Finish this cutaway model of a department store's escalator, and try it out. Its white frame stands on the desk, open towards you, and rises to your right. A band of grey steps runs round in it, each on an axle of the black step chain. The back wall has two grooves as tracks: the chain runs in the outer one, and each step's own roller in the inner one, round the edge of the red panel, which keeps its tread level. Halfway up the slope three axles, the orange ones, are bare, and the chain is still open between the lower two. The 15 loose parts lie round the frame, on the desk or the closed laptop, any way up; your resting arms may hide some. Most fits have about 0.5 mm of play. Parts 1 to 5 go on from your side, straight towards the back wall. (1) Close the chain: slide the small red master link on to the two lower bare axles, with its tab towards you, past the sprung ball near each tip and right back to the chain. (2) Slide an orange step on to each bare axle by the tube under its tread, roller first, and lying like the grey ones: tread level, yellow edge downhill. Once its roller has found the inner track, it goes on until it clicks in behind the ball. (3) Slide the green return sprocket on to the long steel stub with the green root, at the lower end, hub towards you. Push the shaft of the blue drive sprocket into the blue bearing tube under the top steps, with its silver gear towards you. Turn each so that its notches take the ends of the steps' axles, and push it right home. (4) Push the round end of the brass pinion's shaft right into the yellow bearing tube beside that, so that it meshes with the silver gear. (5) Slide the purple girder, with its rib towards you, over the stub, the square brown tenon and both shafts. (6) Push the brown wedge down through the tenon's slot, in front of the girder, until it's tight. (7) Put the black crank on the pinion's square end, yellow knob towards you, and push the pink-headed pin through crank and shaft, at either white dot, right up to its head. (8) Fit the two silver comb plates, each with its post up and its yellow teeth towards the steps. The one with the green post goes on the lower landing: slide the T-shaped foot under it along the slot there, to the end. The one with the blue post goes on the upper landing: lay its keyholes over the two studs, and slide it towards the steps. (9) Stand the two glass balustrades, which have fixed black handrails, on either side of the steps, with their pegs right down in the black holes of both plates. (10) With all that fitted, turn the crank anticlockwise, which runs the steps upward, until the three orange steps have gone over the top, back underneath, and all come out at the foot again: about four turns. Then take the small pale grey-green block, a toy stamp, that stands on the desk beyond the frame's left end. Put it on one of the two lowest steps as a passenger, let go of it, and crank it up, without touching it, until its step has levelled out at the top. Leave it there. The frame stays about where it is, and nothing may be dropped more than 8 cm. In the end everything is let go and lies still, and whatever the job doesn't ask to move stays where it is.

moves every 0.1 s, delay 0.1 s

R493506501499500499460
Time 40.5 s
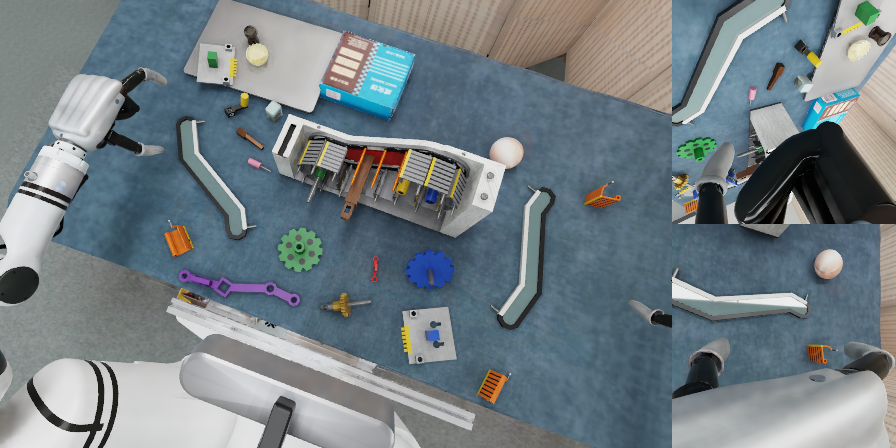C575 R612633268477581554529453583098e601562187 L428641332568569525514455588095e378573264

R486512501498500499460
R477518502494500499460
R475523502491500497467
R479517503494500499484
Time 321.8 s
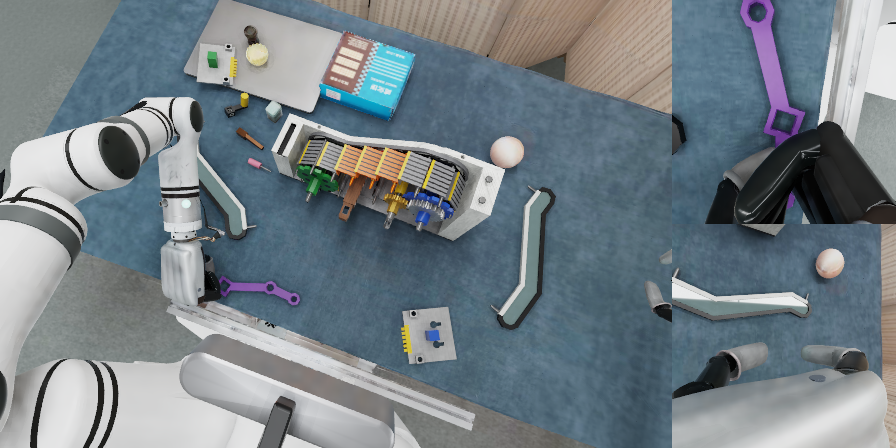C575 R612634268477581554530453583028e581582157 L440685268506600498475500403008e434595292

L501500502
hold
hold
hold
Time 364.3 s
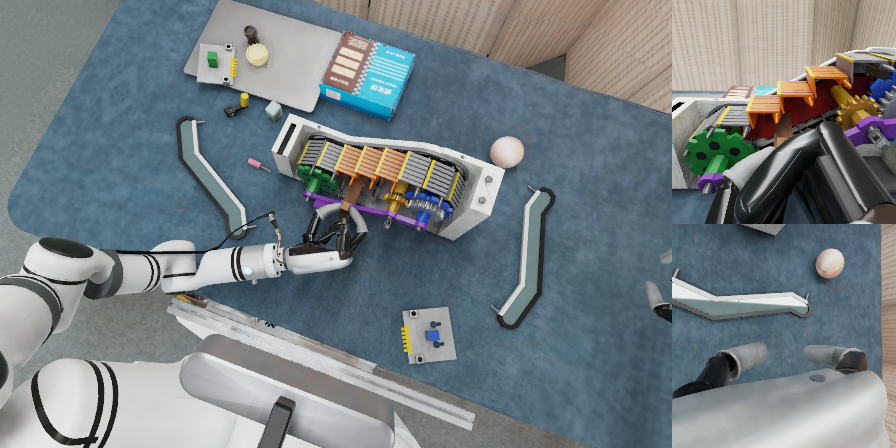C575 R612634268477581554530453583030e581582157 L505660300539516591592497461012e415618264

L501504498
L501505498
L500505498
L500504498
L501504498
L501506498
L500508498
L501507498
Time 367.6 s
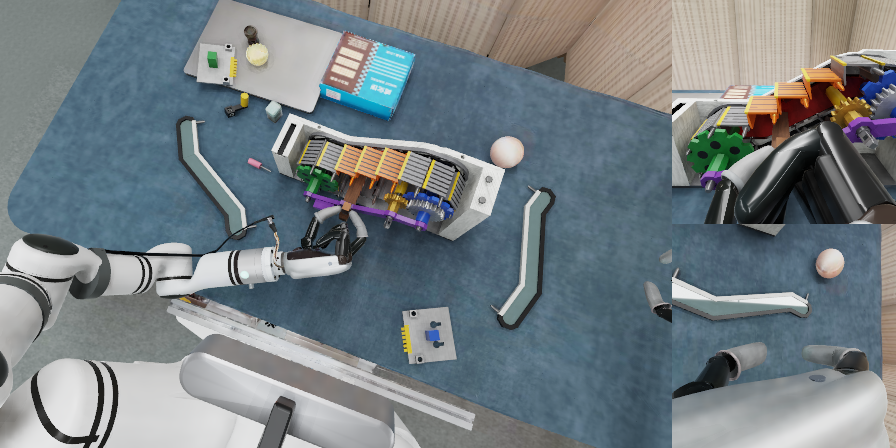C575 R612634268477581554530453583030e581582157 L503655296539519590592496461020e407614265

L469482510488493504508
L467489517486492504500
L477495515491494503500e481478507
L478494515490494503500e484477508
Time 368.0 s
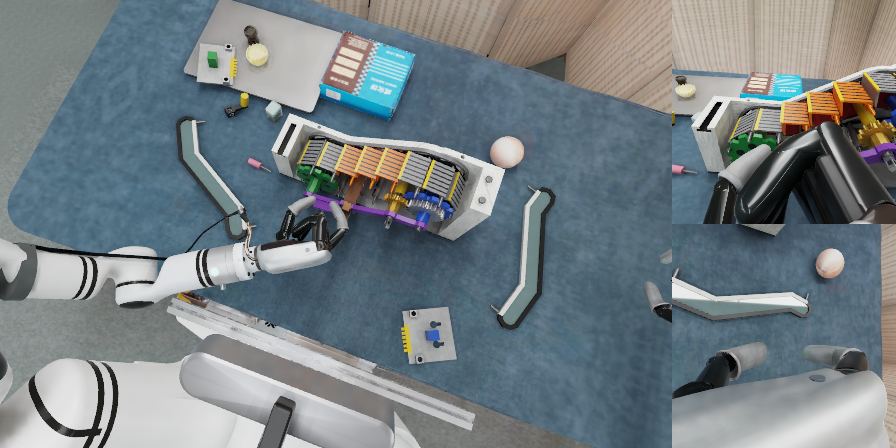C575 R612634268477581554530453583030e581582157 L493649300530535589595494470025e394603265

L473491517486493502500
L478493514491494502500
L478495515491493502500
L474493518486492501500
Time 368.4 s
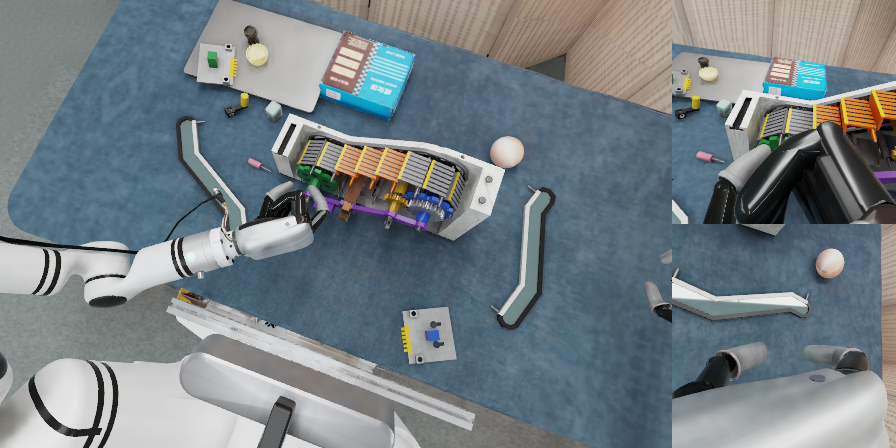C575 R612634268477581554530453583030e581582157 L484646304523550583597490479025e388594266

L479494516491494501500
L480495515491493502500
L477494516486491501500
L473492520485489500500
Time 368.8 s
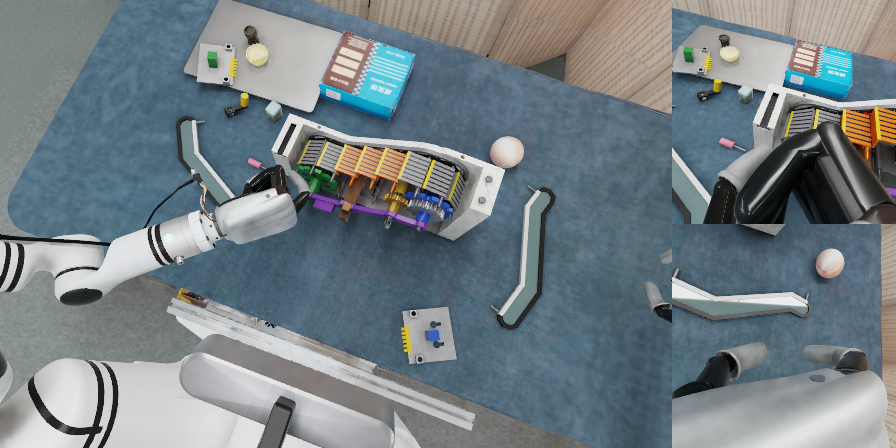C575 R612634268477581554530453583030e581582157 L476644310515565574599487492025e383585266

L474494520485488500500
L476495519485488499500
L477496518485488499500e496475504
L478497518486488498500e498476505
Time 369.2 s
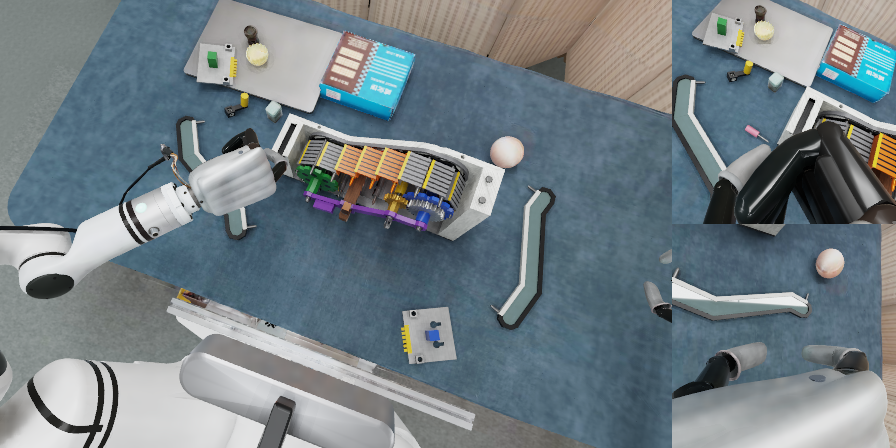C575 R612634268477581554530453583030e581582157 L466641317506580559598484512025e379575266

L480497517486488497500
L481496517487488497500
L482496517487488497500
L482498516487487497500
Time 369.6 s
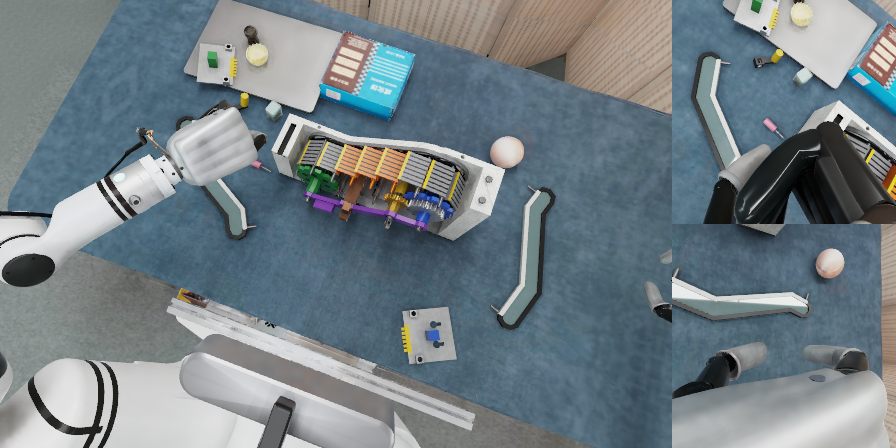C575 R612634268477581554530453583030e581582157 L458641323503591542593482532025e379567267

L483498516487487496500
L484498515487487495500
L484497516489486495500
L485498515489486495500
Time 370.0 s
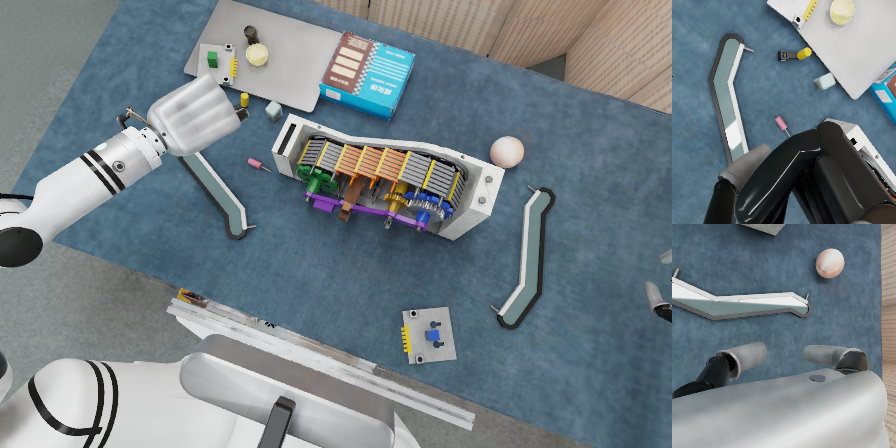C575 R612634268477581554530453583030e581582157 L451640329504597526583483552025e379561267

L485499515489486494500
L486499515489486494500
L486500514490485493500
L487500514491485493500
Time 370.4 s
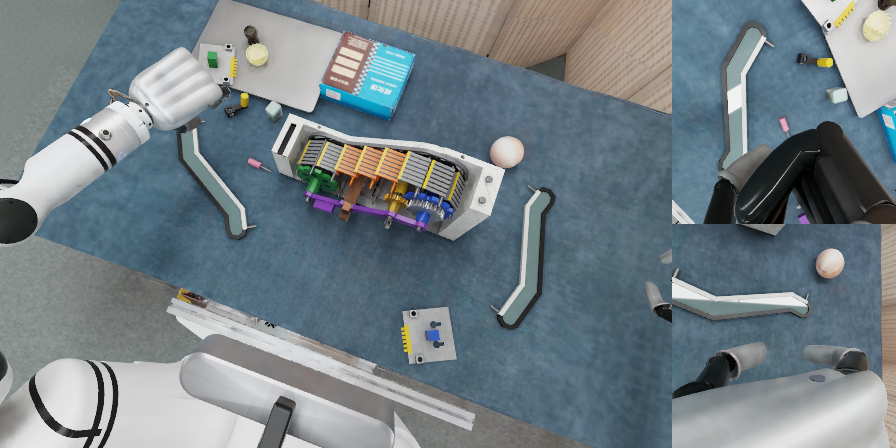C575 R612634268477581554530453583030e581582157 L446640334510599511569485571025e380558268

L487501514491485493500
L488501515492485492500
L487502515492484492500
L488504514493484492500
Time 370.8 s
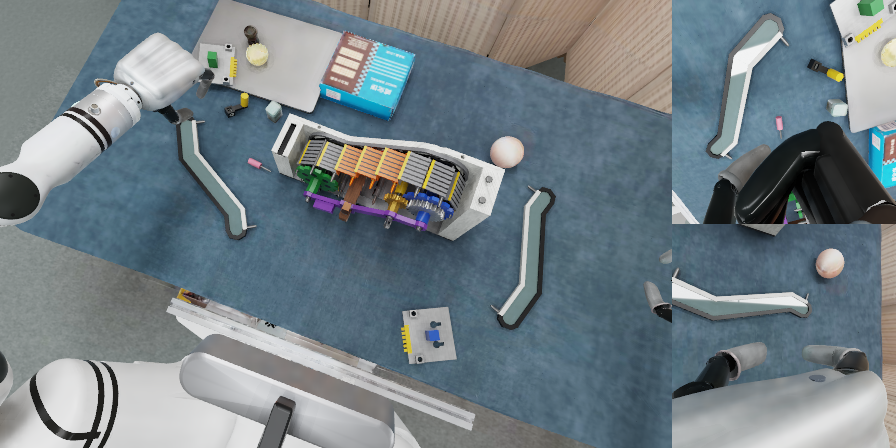C575 R612634268477581554530453583030e581582157 L441642339521598502549488586025e381557270

L490505514494484492500e502507504
L490507514494484492500
L491507513494483491500
L492509513495483491500
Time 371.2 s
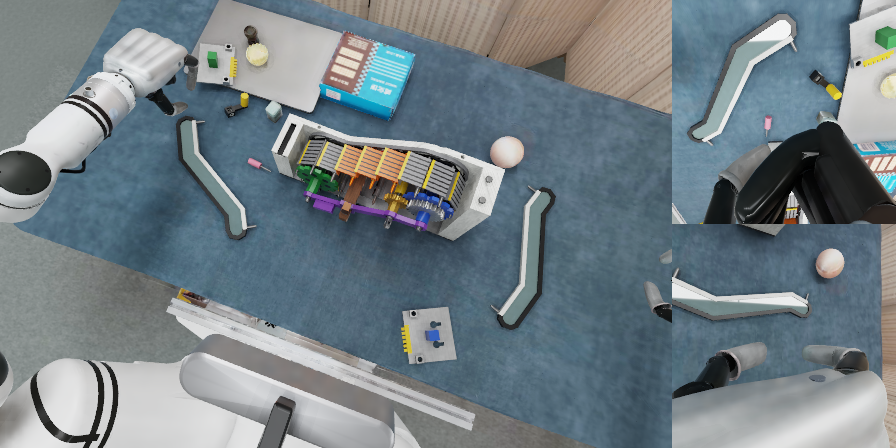C575 R612634268477581554530453583030e581582157 L437644343531595500530490595025e382560272

L494511512496483491500
L495514511497483491500
L496516511497483491500
L497519510497483491500
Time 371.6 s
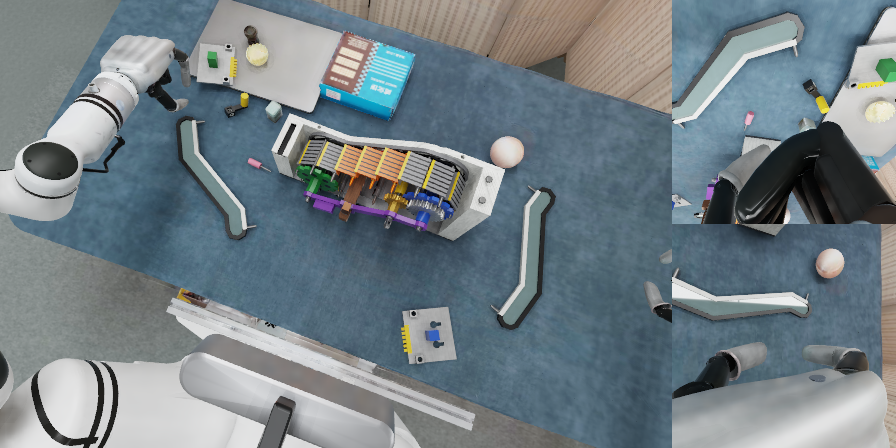C575 R612634268477581554530453583030e581582157 L434650348545589505501494600025e385568276

L499521510498483491500
L501525508499483491500e511540501
L503529507499483491500e514544499
L504530506499484491500
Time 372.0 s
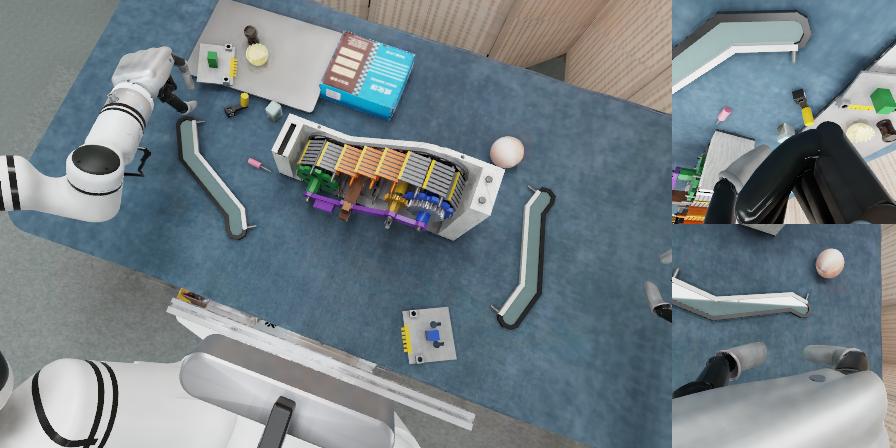C575 R612634268477581554530453583030e581582157 L434660352554583516477496597026e390582278

L503526505500486493500
L504520505501489495500
L503515505501491496500
L502512504501493497500
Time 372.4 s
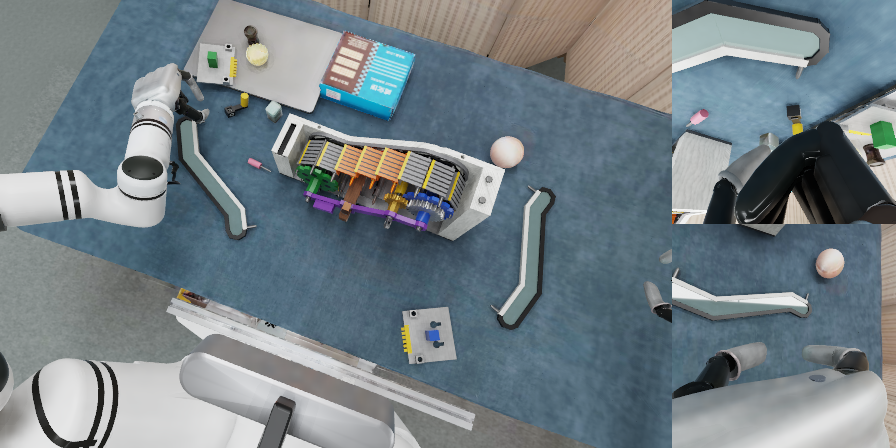C575 R612634268477581554530453583030e581582157 L436669354557578526460499592026e396594277

L501510503501495498500
L501508503501496498500
L501506503501496498500
L501506502500496498500
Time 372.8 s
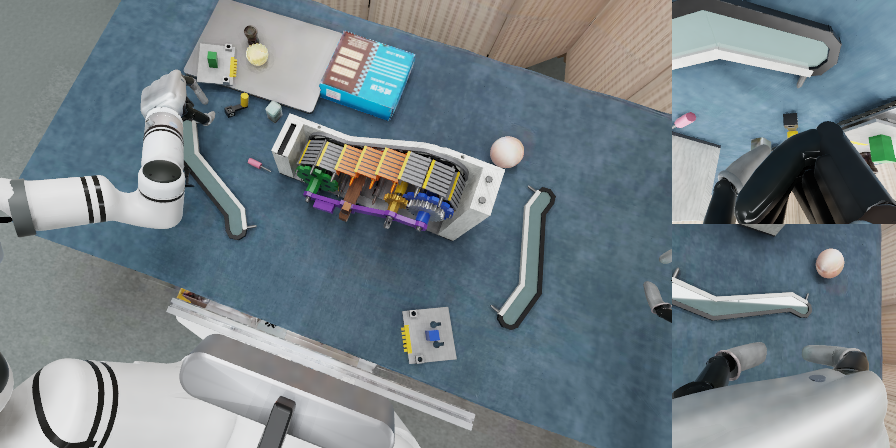C575 R612634268477581554530453583030e581582157 L436673355558576531454499589026e400599277

L501506502500496499500
L500506503501496499500
L500504502
hold
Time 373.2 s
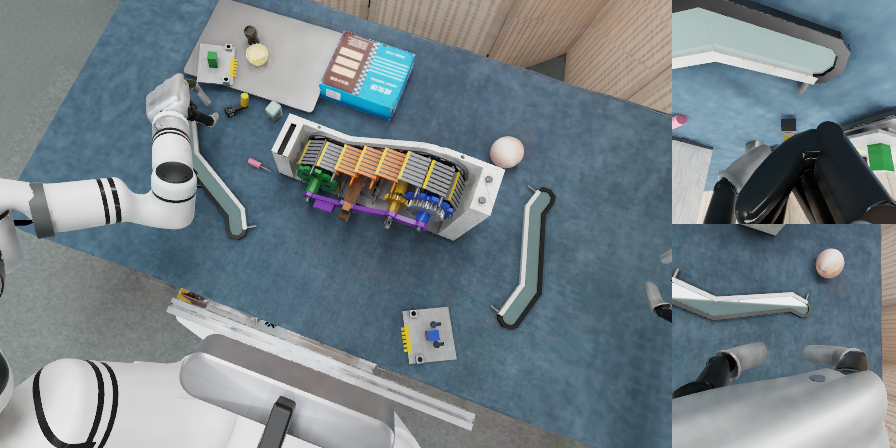C575 R612634268477581554530453583030e581582157 L437676356558574533451499587026e402601277

L498499501
L498499501
L498499501
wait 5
L504509504500497499500
L508517507500495498500
L513518504500496497500
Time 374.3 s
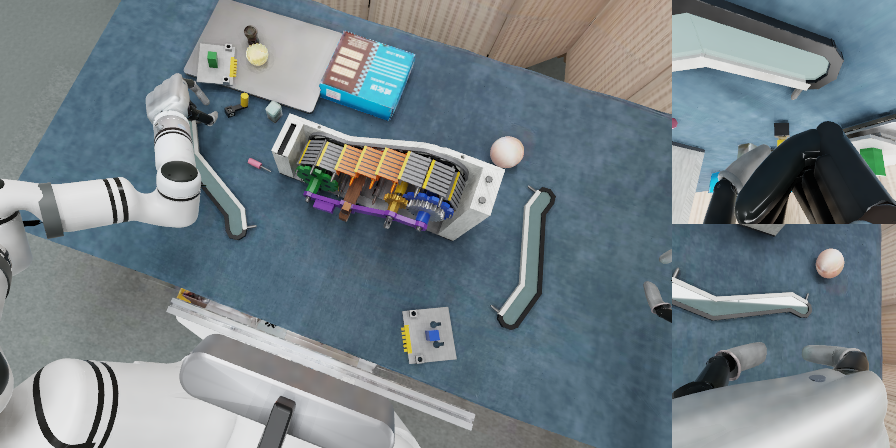C575 R612634268477581554530453583030e581582157 L437678358557574537446499584026e405603277

L512514503
L510511503
L510508503
L509506502
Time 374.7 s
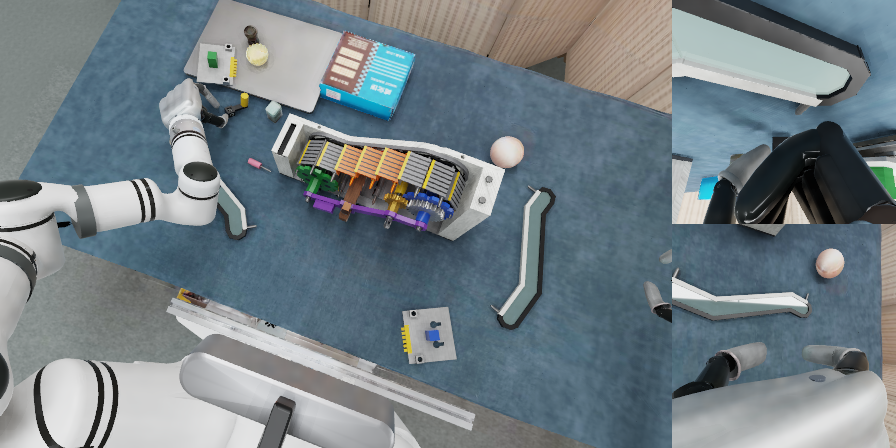C575 R612634268477581554530453583030e581582157 L440683359557573538445499583026e411607278

L507505501
L507506501
L507506502
L506504501
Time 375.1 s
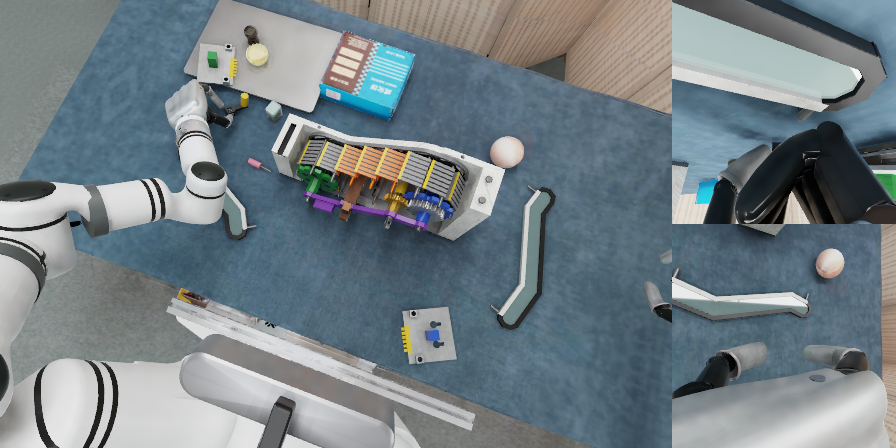C575 R612634268477581554530453583030e581582157 L442685360557573538445499583026e414607278

L505503500500501499494
L504503500500501499494
L504503500499501500492
L504502499499501500493
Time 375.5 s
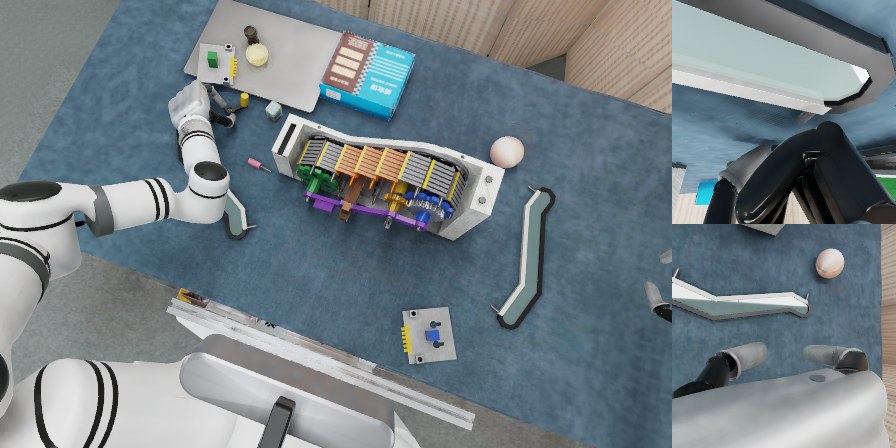C575 R612634268477581554530453583030e581582157 L442685361557573538445499584023e415608279

L504502499500500500480
L503502499500500500483e503498504
L503502498499500499488e501497504
L501502498499501500488
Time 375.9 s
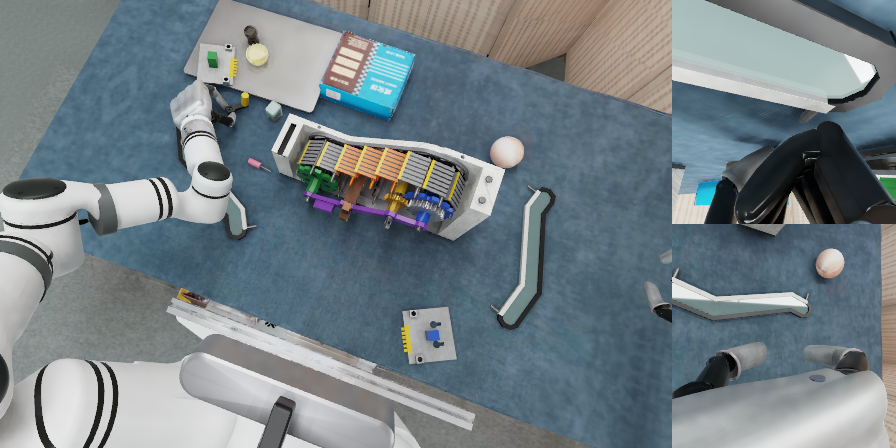C575 R612634268477581554530453583030e581582157 L443686361557572538445500584016e416608279

L501501499499501500488
L501501499
L501501499
L501501499
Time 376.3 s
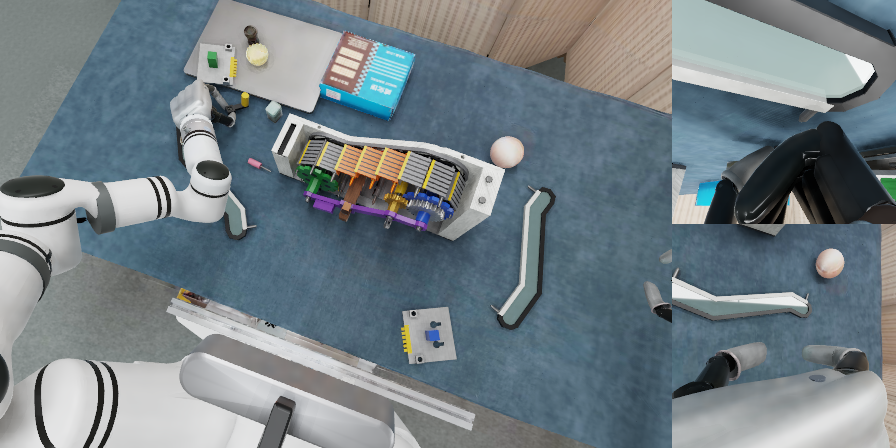C575 R612634268477581554530453583030e581582157 L443686361558573538446500584016e415607280

hold
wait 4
L501491499
L501482499
L501466501503502503490
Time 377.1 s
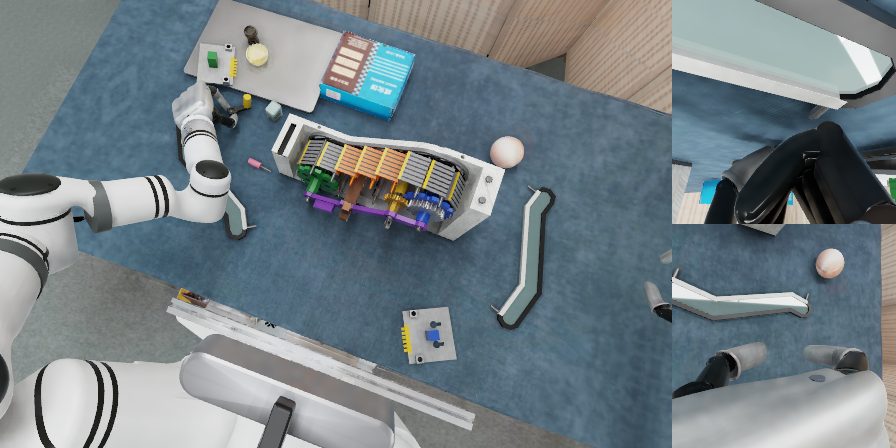C575 R612634268477581554530453583030e581582157 L445683360559573535447502585016e413605281

L502456501504505505490
L509453498505510508490
L511453496506512510490
L507470499505507506490
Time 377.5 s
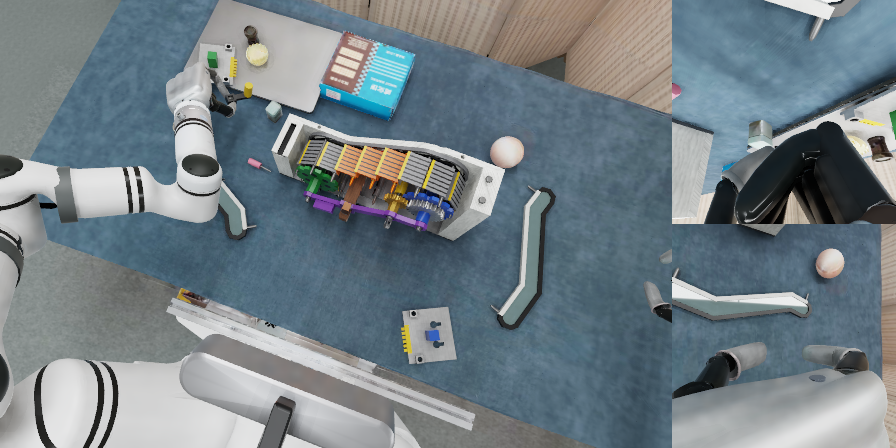C575 R612634268477581554530453583030e581582157 L449667357555577531459493591016e409599283

L500487504503502502490
L496497503
L498497503
L498497502
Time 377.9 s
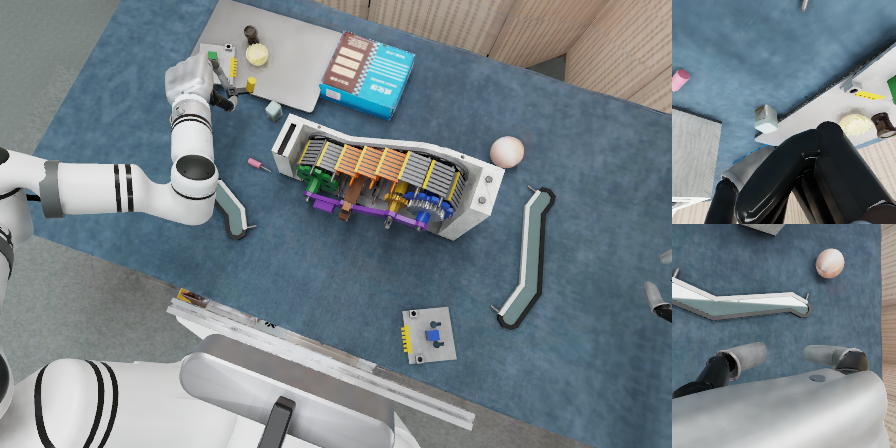C575 R612634268477581554530453583030e581582157 L450664358555578531461491592016e407597284

L498497503
L498497503
L499498502
L499498501
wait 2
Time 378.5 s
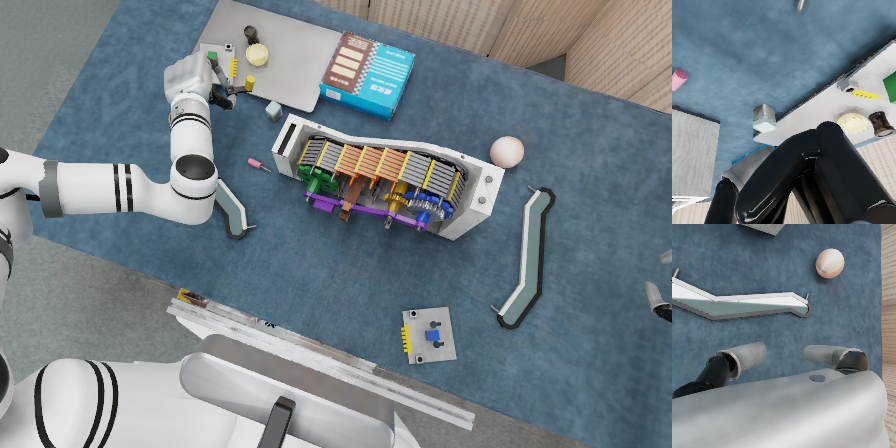C575 R612634268477581554530453583030e581582157 L449663358554578531461490592016e407596285

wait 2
L508483496502506504490
L516466492504512509490
L520460491505514511490
L520463490505514510490
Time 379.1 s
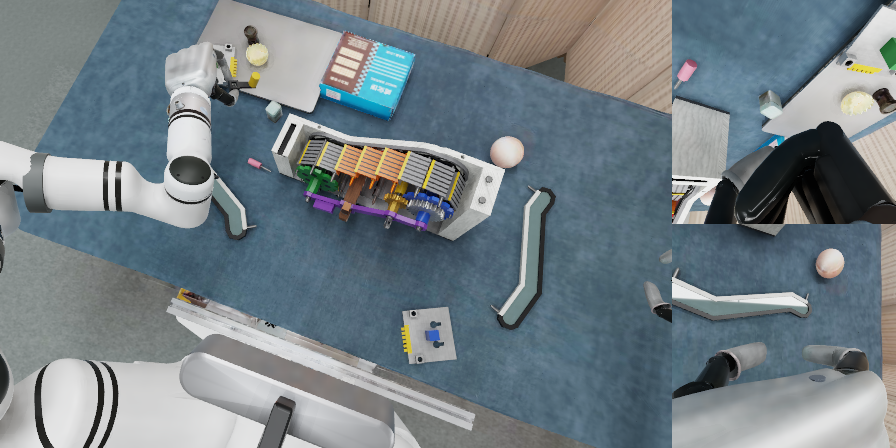C575 R612634268477581554530453583030e581582157 L454653356550582527475483595016e406591287

L520468488505514510490
L520471488505514511490
L520476487505514510490
L521478487505514510490
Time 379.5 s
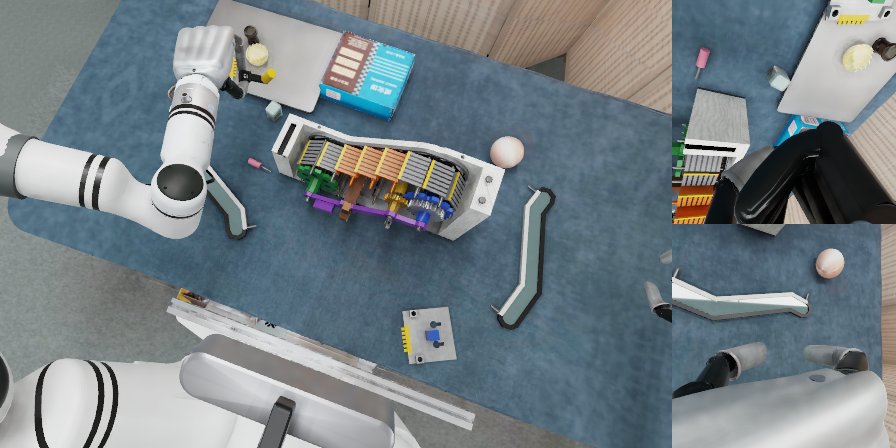C575 R612634268477581554530453583031e581582157 L463640351542588524498475597016e407584291

L520482486504514511490
L522483486505514510490
L521487485505514510490
L521489484505515510490
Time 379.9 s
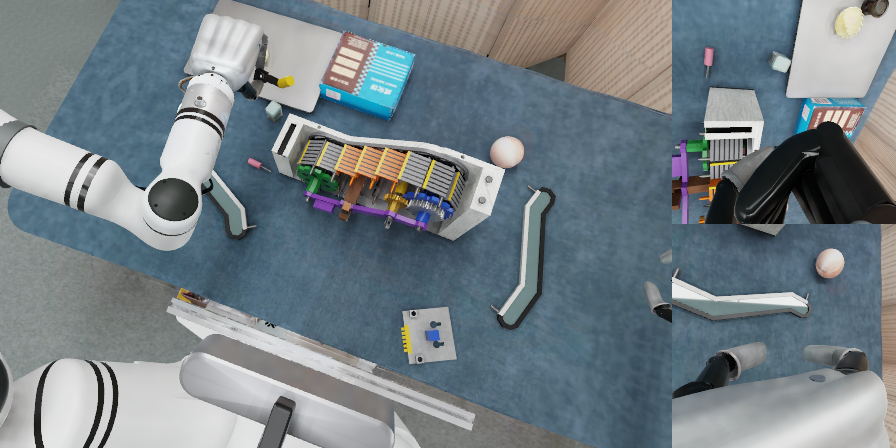C575 R612634268477581554530453583031e581582157 L472634345532592522522471593016e410578294

L521491484505514510490
L521492483505514510490
L521494482504515510490e508496503
L520496482504515511490e508496503
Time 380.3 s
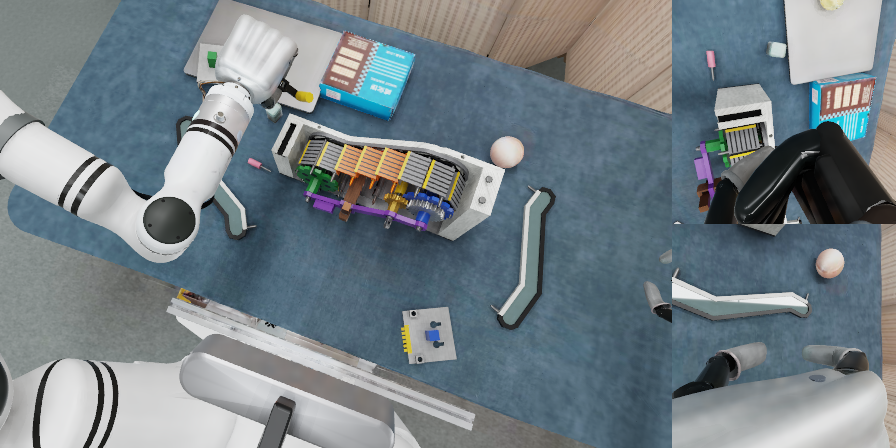C575 R612634268477581554530453583031e581582157 L480630339521595522546470584016e415574296

L521498480504514510490
L521498479505515510490
L521500479505515510490
L520502479504515510490
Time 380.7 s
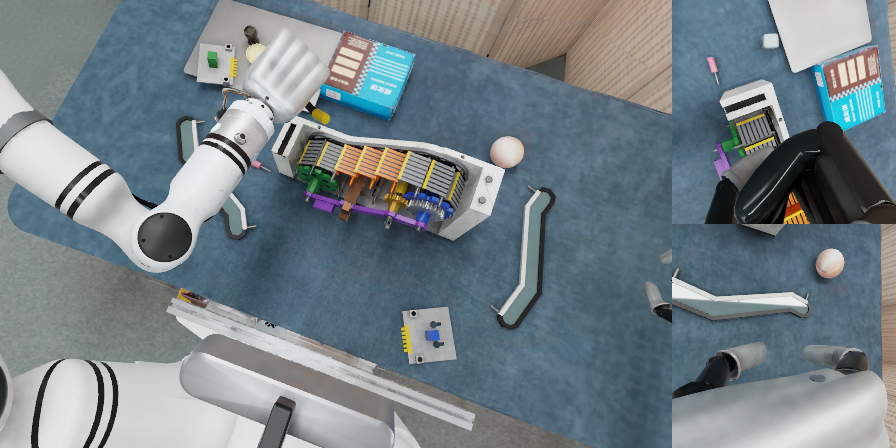C575 R612634268477581554530453583031e581582157 L488629332511596526566474570016e419572298

L520503478504515510490
L519503478505515510490
L518504477505515510490
L518506476504515510490
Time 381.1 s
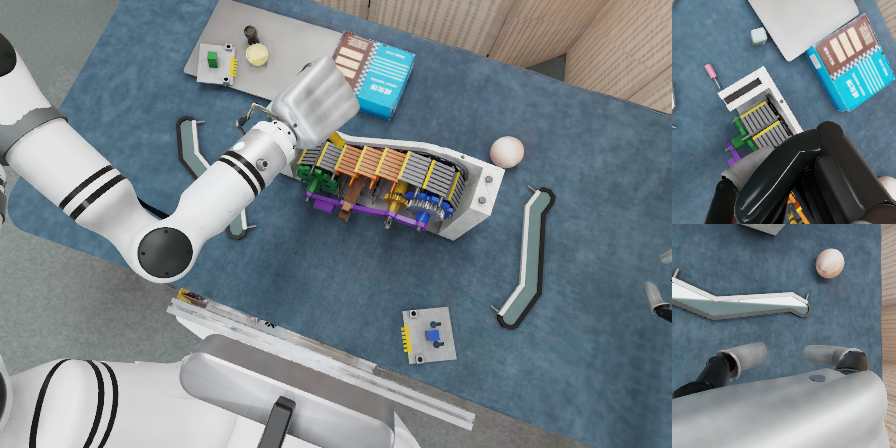C575 R612634268477581554530453583031e581582157 L495630325503595530581480556016e424569300

L518506476504515510490
L517507476504515510490
L515509475504515510490e512498501
L514510475504515510490e512498500
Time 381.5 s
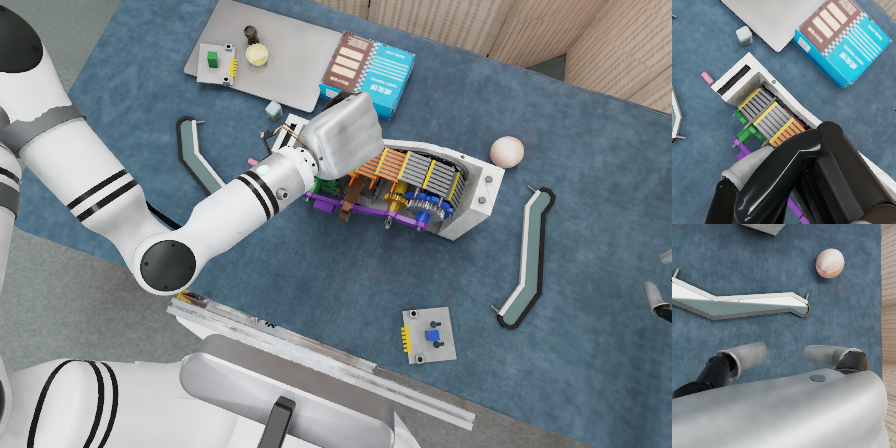C575 R612634268477581554530453583031e581582157 L503632315495592538594491534016e431566301

L514510474503515510490
L514511475503515511490
L512513475503515511490
L511514476504515511490
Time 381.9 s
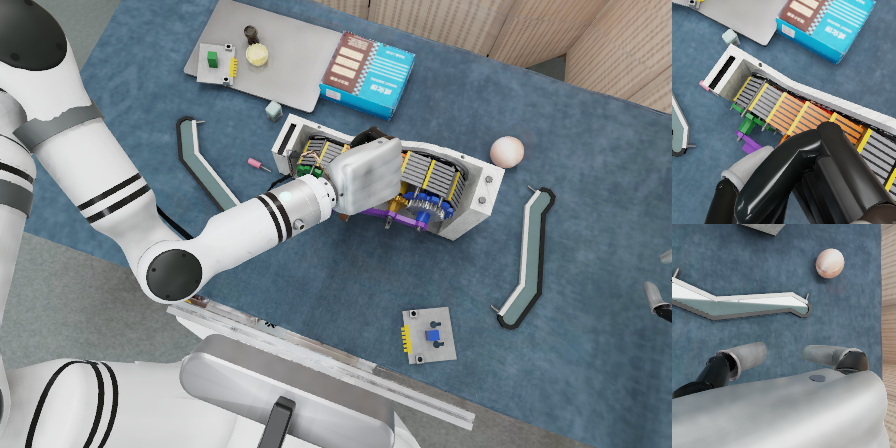C575 R612634268477581554530453583031e581582157 L509636305490589544599505513016e438564301

L510515476504515511490
L510516476504515511490
L509519477504515511490
L508521477504515512490e518500496
